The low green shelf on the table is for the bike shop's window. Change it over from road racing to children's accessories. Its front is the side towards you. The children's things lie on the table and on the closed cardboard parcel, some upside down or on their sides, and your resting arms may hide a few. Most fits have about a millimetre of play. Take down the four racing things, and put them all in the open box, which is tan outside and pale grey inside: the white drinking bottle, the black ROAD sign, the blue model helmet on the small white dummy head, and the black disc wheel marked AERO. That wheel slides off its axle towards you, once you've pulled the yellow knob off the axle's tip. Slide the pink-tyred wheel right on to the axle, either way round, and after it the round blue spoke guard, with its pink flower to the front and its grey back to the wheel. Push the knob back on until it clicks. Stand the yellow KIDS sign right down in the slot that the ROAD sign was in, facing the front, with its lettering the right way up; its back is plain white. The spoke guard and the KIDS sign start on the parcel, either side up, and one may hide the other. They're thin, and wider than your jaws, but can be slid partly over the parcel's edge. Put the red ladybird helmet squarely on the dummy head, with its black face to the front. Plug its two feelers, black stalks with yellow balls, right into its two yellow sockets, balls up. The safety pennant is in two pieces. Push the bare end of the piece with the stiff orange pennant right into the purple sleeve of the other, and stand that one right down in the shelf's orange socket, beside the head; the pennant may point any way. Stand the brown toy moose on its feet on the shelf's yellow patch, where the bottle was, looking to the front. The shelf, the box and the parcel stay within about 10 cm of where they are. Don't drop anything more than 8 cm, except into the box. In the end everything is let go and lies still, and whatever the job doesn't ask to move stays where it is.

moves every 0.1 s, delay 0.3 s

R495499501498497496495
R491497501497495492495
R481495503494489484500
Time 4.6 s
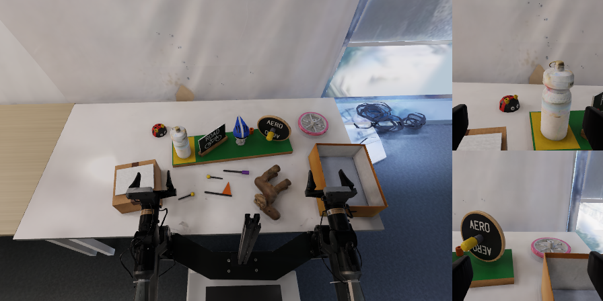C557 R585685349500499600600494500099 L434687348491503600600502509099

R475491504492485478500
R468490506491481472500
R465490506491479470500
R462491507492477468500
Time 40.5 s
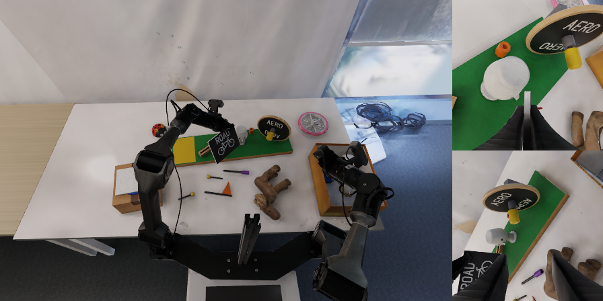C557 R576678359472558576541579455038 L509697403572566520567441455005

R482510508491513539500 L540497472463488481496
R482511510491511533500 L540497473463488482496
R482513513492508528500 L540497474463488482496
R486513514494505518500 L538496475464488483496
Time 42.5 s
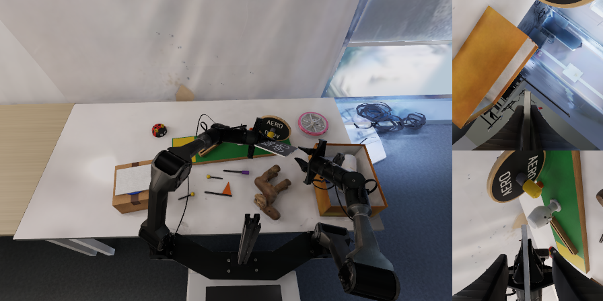C557 R564685367456546577479578441038 L545691384595530504522422559005

hold
hold
hold
hold
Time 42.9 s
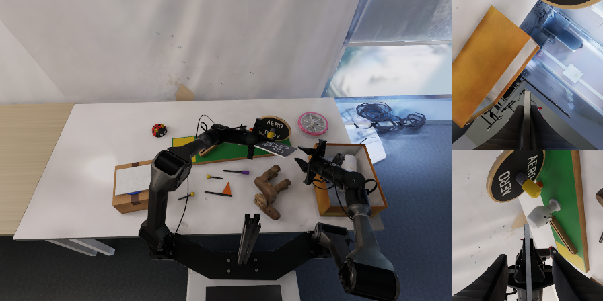C557 R564685367456546577479578441038 L545692384595530504522423560005

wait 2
R498502504
R496504507
R494506513
R494507517501502498500
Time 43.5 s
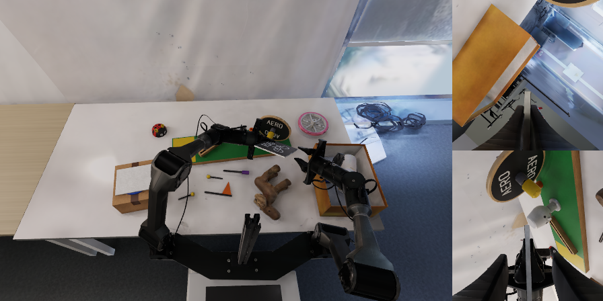C557 R563686367455547576479577440038 L545692384595530503522423560005

R495506517501502498500
R497504515502502498500
R498502512
R499500511502501498500
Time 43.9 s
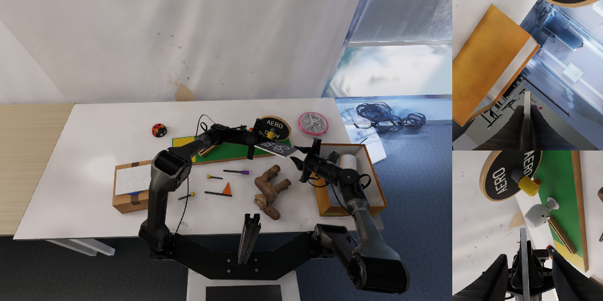C557 R560689371455548575479577439038 L545692384595530503522423560005

R501499507
R502498505
R502496504502501499463
R502495503502501499463
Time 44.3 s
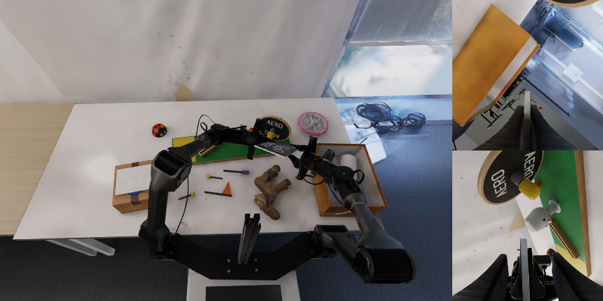C557 R559691374455549575479576438038 L545692384595530503522423560005

R502495503502501499479
R501497502 L499497502
R501497502 L499497502
R500497501 L499497501
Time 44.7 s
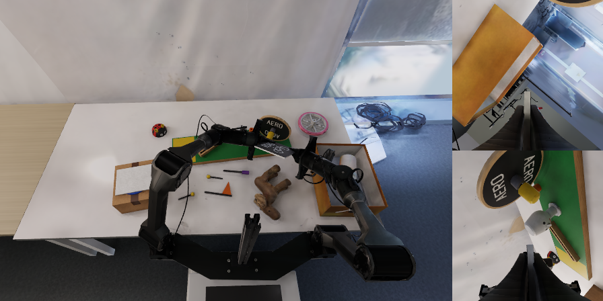C557 R560691374456548576478576439004 L545693383595531502523424560005

R500497501 L499497501
R500498501 L499497501
L499498501
hold
hold
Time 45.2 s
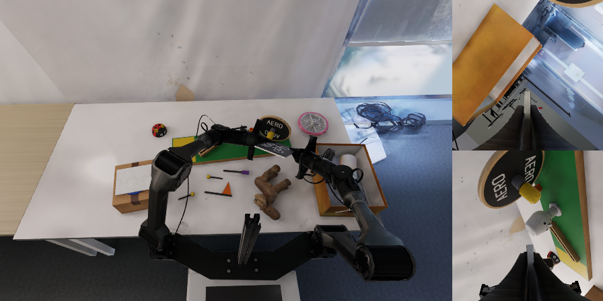C557 R560690375456548576479577439004 L545692383595530503523423560005

hold
hold
hold
L500500500500500500516
L500500500500500500516
L500500500500500500511
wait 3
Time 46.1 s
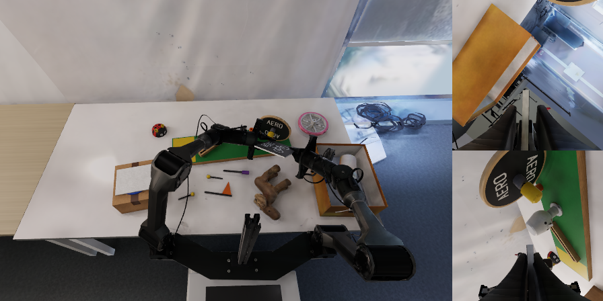C557 R560690375456548576479577440004 L545692383595530503522422559019

hold
L489498500
L477494499
L464491498500500501500
L456491496502500502500
L444492490509501507500
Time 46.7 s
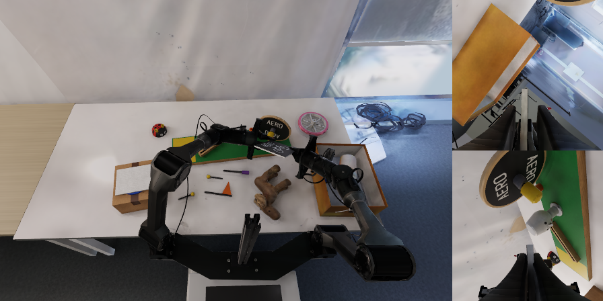C557 R560690375456548576479577440004 L541690384596529504521422559019

L435493484515501512500
R508499496500501497497 L428495479522502517500
R516498493500501494497 L425497476526502521500
R533497485498503486497 L424499474529502524500
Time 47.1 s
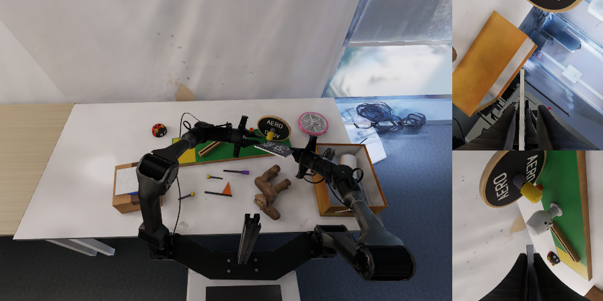C557 R560690375456548576479577440004 L525685382594533507524419554019

R546496478496503480497 L423501474529501526500
R561494469490506473497 L423501474528500528500
R569494462486508468497 L423502474527500529500
R574494457481511468497 L424502474526498531500
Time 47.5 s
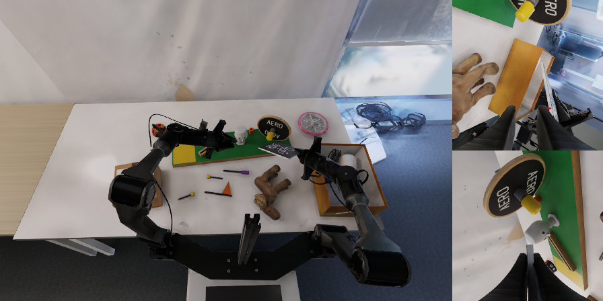C557 R569689372465554577487578439004 L500681374584550520544414527019

R577494455479513468497 L424502475524497532500
R577494453477514471497 L425502475522495533500
R577494452476515473497 L426501476520493534500
R577494451476517475497 L429501476518491534500
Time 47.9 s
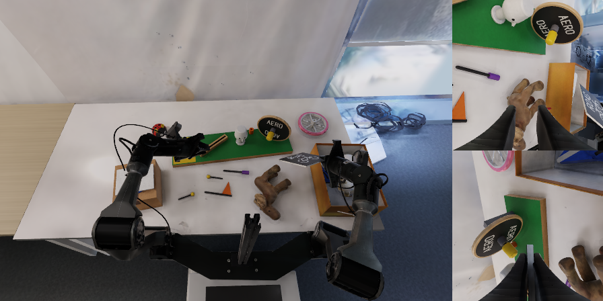C557 R593687360495574567506567426004 L474679365564565541570429503019

R577493451476518476497 L431500477516489535500
R575501452477519478497 L438499479513488532500
R573507452478519480497 L444499481510487529500
R552525466485514486497 L454500485507488524500
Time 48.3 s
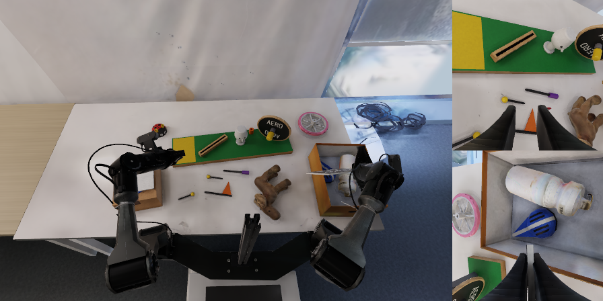C557 R621684343533585542507542409004 L448676356529571565593464498019

R533540479491509491497 L460500487506488520500
R515551491496504496497 L467500492505490516500
R508553497498502498497 L473499494504491513500
R505545499 L479499496503494510500
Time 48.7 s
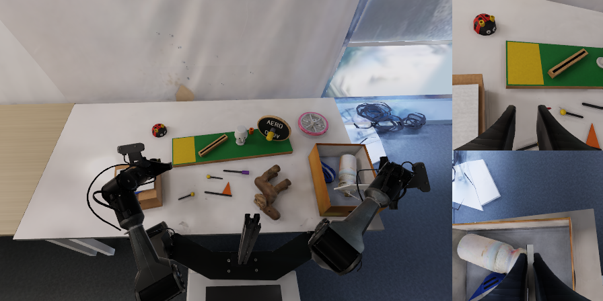C557 R637693332549584522498526403004 L434675350501568574599489509019

R504538500 L483500497502494508500
R503529500 L488501499501496505500
R503523500 L493501501501498502500
R502516500 L494502501
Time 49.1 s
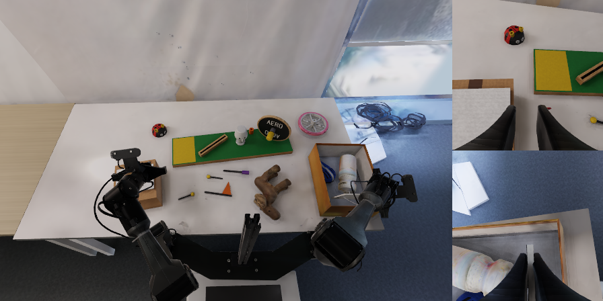C557 R638707331550584520496525403004 L429674348490565575599499514019

R501513500 L496502501
R501508499 L498503501
R501505499 L499503501
R501503499 L499502501
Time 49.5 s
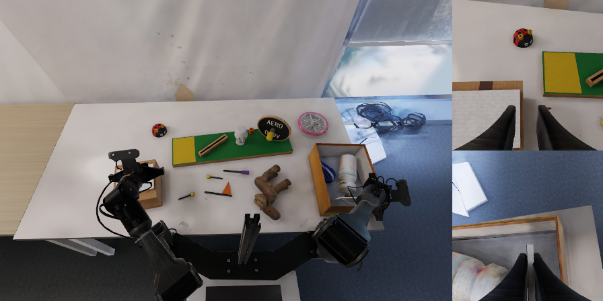C557 R639713332550584520496525403004 L427674348487564576599501516019

R501503498 L499501501
R500503498 L498500501
R500503498 L498500501
R500502499 L499499501
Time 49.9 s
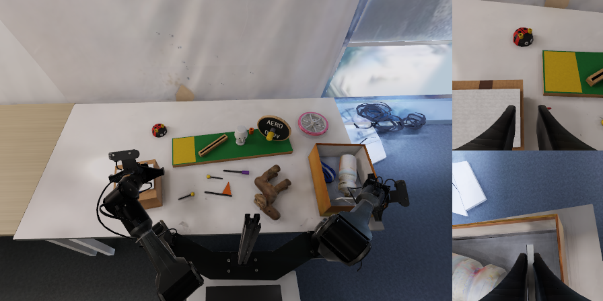C557 R639714332550584520496525403004 L428675348488564576599501516019

hold
hold
hold
hold
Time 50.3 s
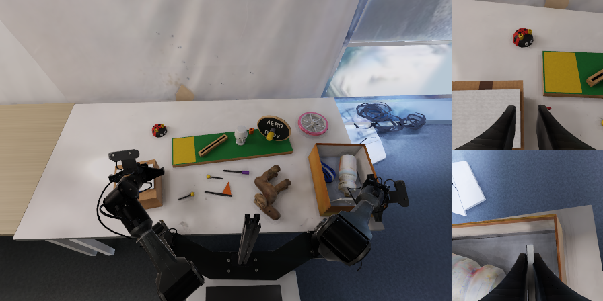C557 R639714331551584519497524403004 L427674348487564576599501516019

R500500500501499500520
R500500500501499500520
R497487499501499500513
R495473498
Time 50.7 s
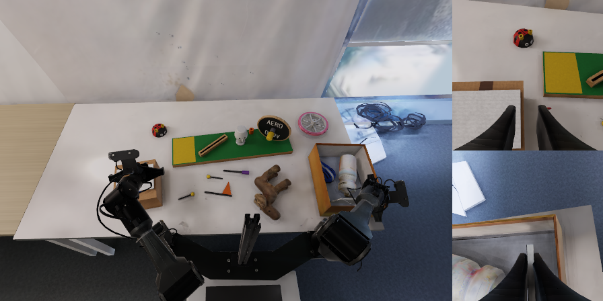C557 R639714332550584520497524403015 L427674348488564576599500516019

R490461501500497499540
R485455506499493499540
R473467518495481499535
R463479528492471499517
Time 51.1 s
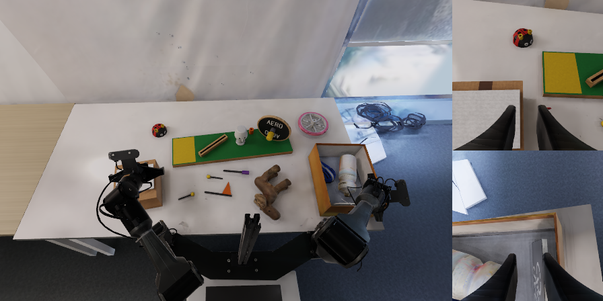C557 R637707332550584521499524403046 L427675348488564576599500516019

R456493531489464499506
R453500530488462498500
R451504524487462498500
R450507519486462498500
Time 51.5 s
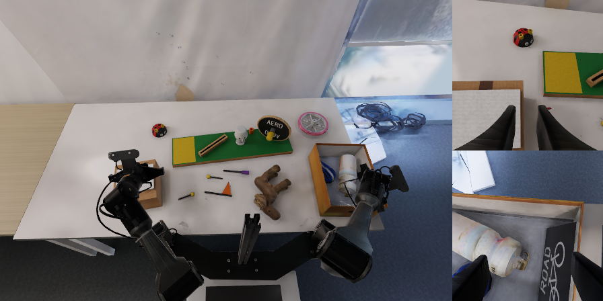C557 R625702341542586528531515406071 L427675348488564576599500516019

R448508514486462498500
R447508512487462498500
R445507509487462498500
R442506507488462498500
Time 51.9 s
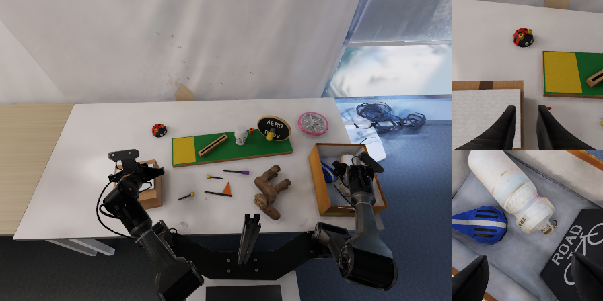C557 R609704348532589532565504424071 L427675348488564576599500516019

R437505506489462499500
R434504504489462500500
R430504503490461501500
R426504502490461501500
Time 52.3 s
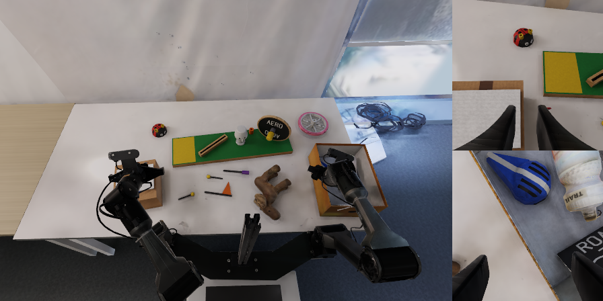C557 R589708351520593531592494461071 L427675348488564576599500516019

R424505501491461500500
R423505500492462500500
R430506500494466500500
R437508501495470500500
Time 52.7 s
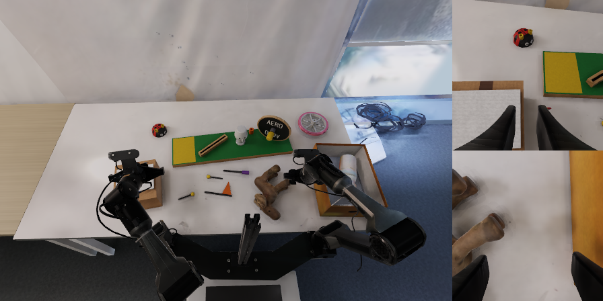C557 R565711352507597525599491506071 L427674348487564576599500516019

R451512503497478501500
R462516504498483501500
R478517505499491501500
R489516505500496501500
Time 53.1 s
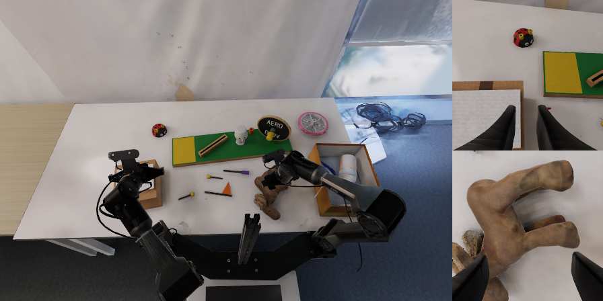C557 R544715352501598519590491542071 L427674348487564576599500516019

R495512505
R498510502
R500506501
R501503500
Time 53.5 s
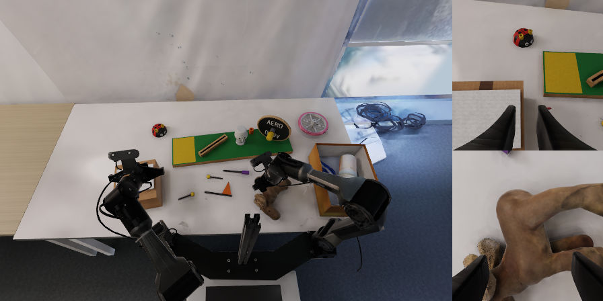C557 R539721353499598519587492548071 L427674348487564576599500516019

hold
hold
hold
hold
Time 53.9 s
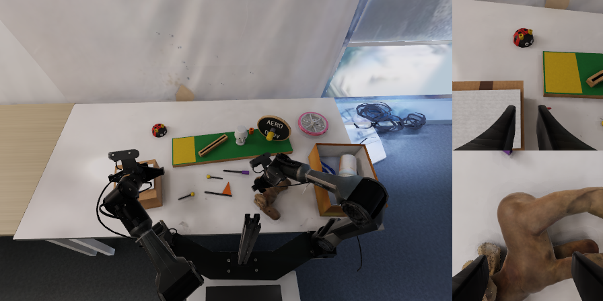C557 R538722353499598519587492549071 L427674348487564576599500516019

R499509503497498501500
R497518506495497502500
R496523507495497502500
R496524505497498502500
R497520503
R498517502
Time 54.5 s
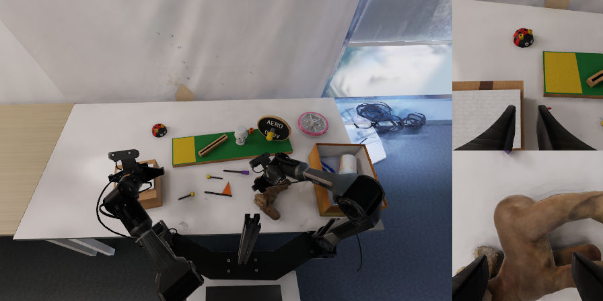C557 R538728355497599514586495551071 L427674348487564576599500516019

R498512502
R499509502
R499505501
R500502500
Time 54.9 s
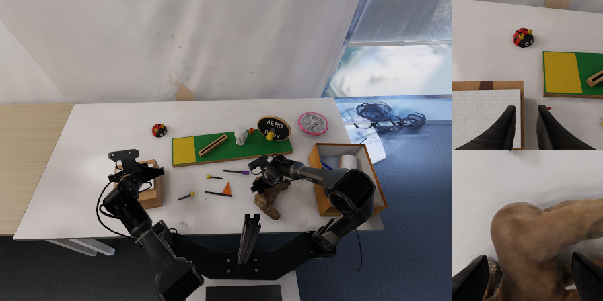C557 R538733356497599514585495552071 L427674348487564576599500516019

R500501500500500500460
R500500500500500500460
R500500500500501500460
R500500500499501500460
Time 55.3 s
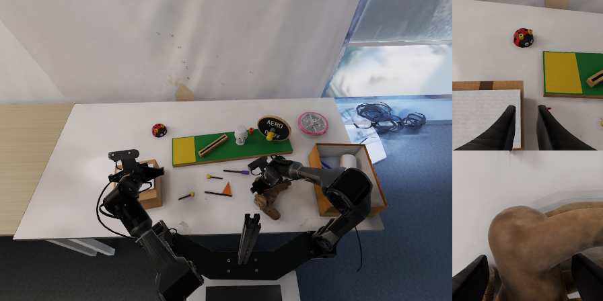C557 R538735356497599514585496552058 L427674348487564576599500516019

R500500500499500500460
R500500500500500500460
hold
hold
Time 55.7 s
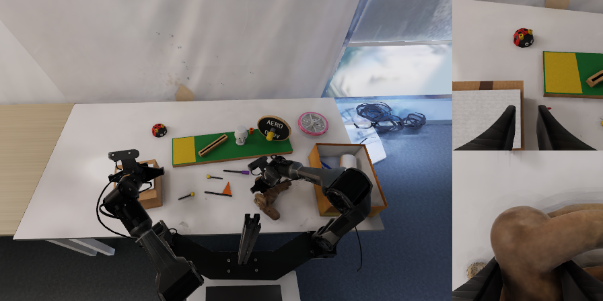C557 R538735356497599514585496552045 L427674348487564576599500516019

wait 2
R500488500 L508501503499502495540
R499475499 L516502506497504491540
R491460505499503504490 L532502509495508483540
R481450512499506508490 L543502510494511477521
R462448524497512517490 L553501511492513471508
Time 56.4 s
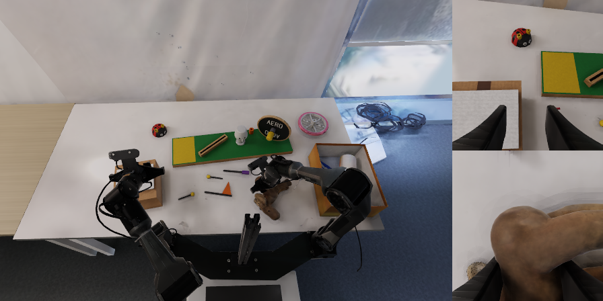C557 R538732356497599513585495552045 L431675350494566575599494512060

R448449533495517523490 L561500512491515466500
R438454539493520527490 L565499512490514464500
R434459540491520528490 L565499511489513464500
R434463540490520529490 L559500511489510469500
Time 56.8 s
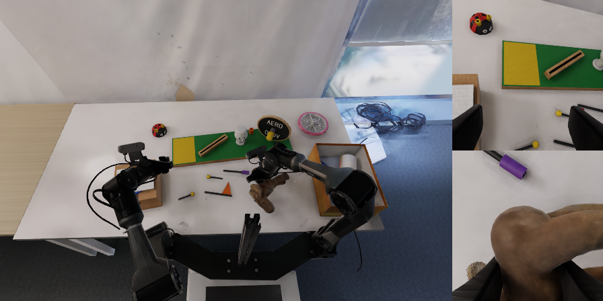C557 R528718363485598511591509541045 L444675354521569569595470502074

R435463540490519529490 L552501511490508473500
R443466536491516527490 L541504511493505481500
R449468531492514524490 L533507511495503486500
R459472525494511520490 L523509510497501492500
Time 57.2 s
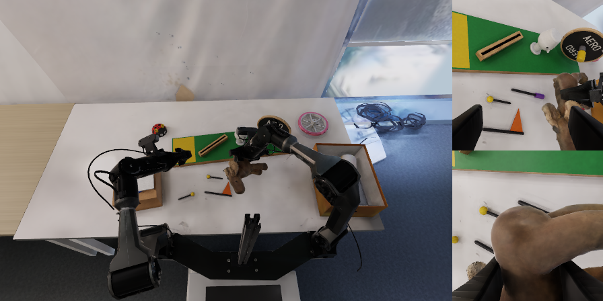C557 R506707377458590508590540518045 L464675358553563557579438495074

R465475521496510517490 L517510509498500495500
R473478518498508514490 L511509506499499497500
R478480516499506512490 L508508504
R484482512500504509490 L506504501
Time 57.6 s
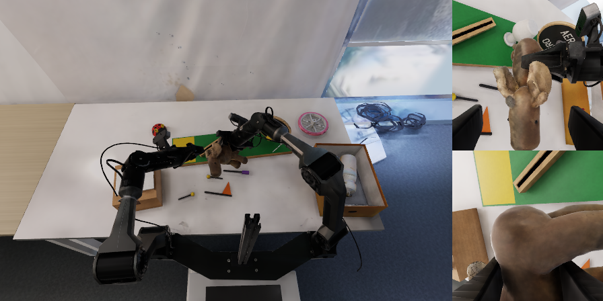C557 R491701386440580507580560500045 L473678363561560552571430496074

R487483510500504508490 L504503500
R492485507501503506490 L502502499
R495487505501502504490 L502502498
R497488504502501503490 L502502498
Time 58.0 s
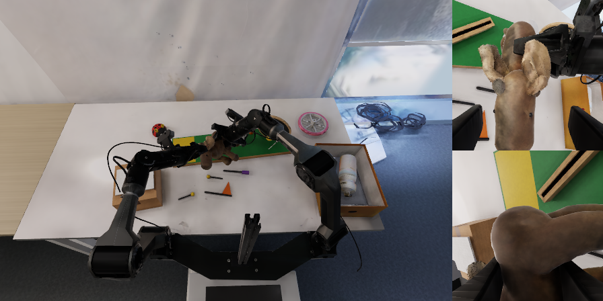C557 R486699389434574508574567494045 L474679364561559553571430496074

R497489504502501503490 L502502498
R498489503502501503490 L501502498
R498489503502501503490 L501501498
R498490503502501502490
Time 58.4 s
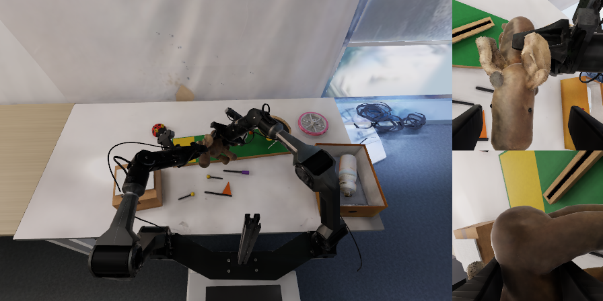C557 R485698390433574508574567493045 L474680364561559553570429497074

R498492502
R499494501
R500496500
R500497499
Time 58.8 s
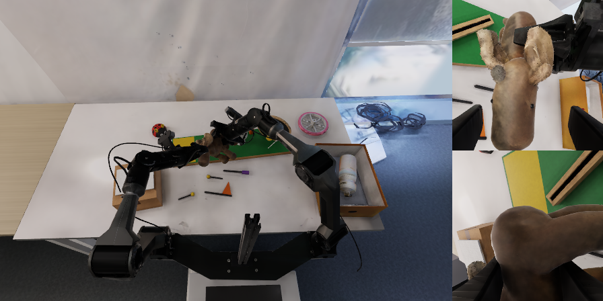C557 R484697391432573510572569494045 L475680364562559552570429497074

R500497499
R500498499
hold
hold
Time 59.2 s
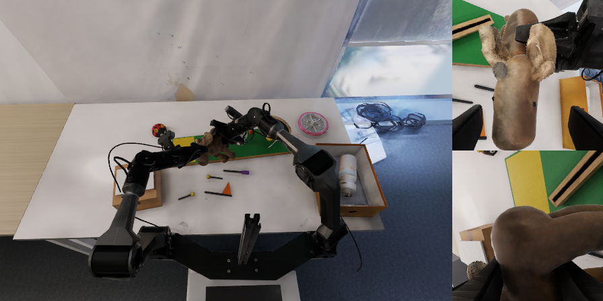C557 R484696391432572510572569494044 L475680364562559552570429498074

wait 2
L500504502500503500500
L501507504501506499500
L503513508501509498500
L505518512501510497500
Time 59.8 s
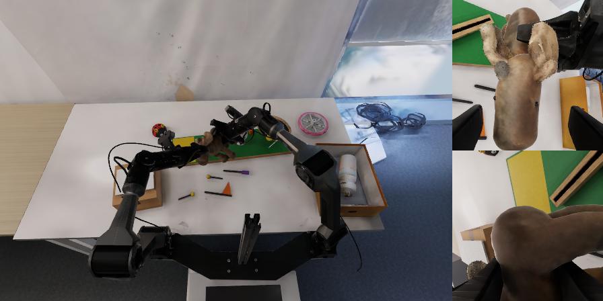C557 R484696391432572510572569494044 L475680364563558551570429495074

L508517512500507498500
L510514512500503499500
L509510509
L507508508
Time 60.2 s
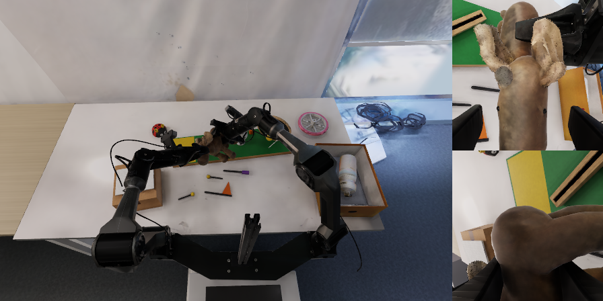C557 R484695391432572510572569494044 L477685367569556546567427488074

L504506506
L502504504
L500503503500499500460
L500503503499499500460
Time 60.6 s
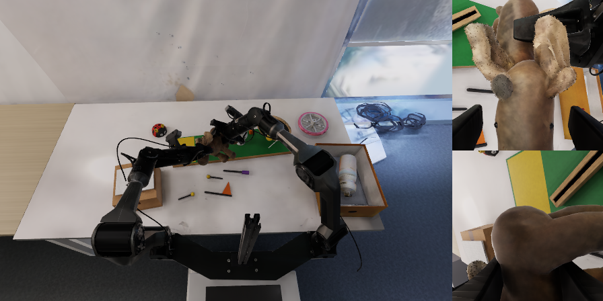C557 R485696391432572510572569494044 L479687368569556545567427488074

L500503503499499500460
L500502502499500500460
L500502502499500500465
L500502502500500500465
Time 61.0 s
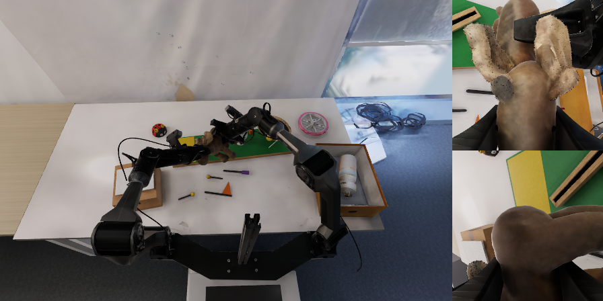C557 R485696391432572511572569494044 L479687368569556546567427488035

L499501501500500500465
hold
hold
hold
